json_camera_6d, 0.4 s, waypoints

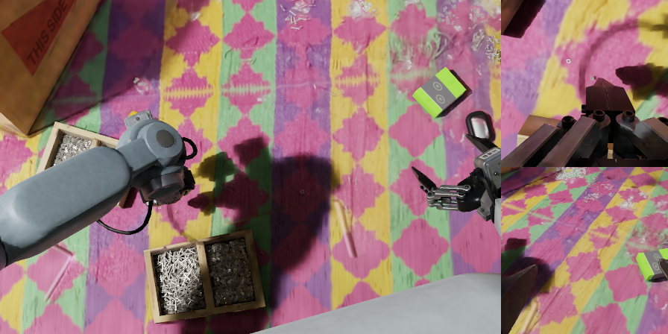R 294 -24 993, -41 -54 73, 86 -49 12, 101. L -140 60 1161, -1 27 96, 92 -37 11, 0. Camera 1183, 0 -26 -96
{"right": {"position": [0.294, -0.024, 0.993], "rotation": [-0.296, -0.682, -0.669, 0.860, -0.494, 0.123], "gripper": 0.101}, "left": {"position": [-0.140, 0.060, 1.161], "rotation": [-0.391, -0.888, 0.244, 0.920, -0.374, 0.112], "gripper": 0.000}}

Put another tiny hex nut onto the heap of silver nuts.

{"right": {"position": [0.294, -0.024, 0.993], "rotation": [-0.296, -0.682, -0.669, 0.860, -0.494, 0.123], "gripper": 0.101}, "left": {"position": [-0.141, 0.079, 1.181], "rotation": [-0.387, -0.889, 0.242, 0.922, -0.372, 0.108], "gripper": 0.013}}
